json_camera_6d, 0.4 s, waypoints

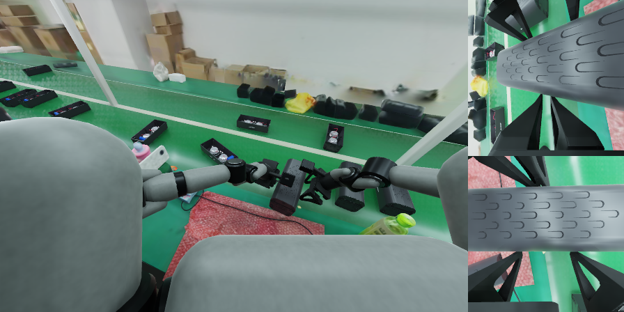R 279 133 620, -45 44 78, 48 -61 63, 84. L 175 92 647, 63 34 70, -38 92 -11, 13. Base. Camera 648, 1 -70 -71
{"right": {"position": [0.279, 0.133, 0.620], "rotation": [-0.753, -0.655, -0.061, 0.483, -0.613, 0.625], "gripper": 0.084}, "left": {"position": [0.175, 0.092, 0.647], "rotation": [0.677, 0.195, -0.710, -0.376, 0.920, -0.106], "gripper": 0.013}, "base": [0.000, 0.000, 0.000]}

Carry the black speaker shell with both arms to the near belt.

{"right": {"position": [0.279, 0.133, 0.620], "rotation": [-0.753, -0.655, -0.060, 0.483, -0.613, 0.626], "gripper": 0.084}, "left": {"position": [0.175, 0.092, 0.647], "rotation": [0.675, 0.196, -0.711, -0.377, 0.920, -0.105], "gripper": 0.013}, "base": [0.020, -0.002, 0.038]}
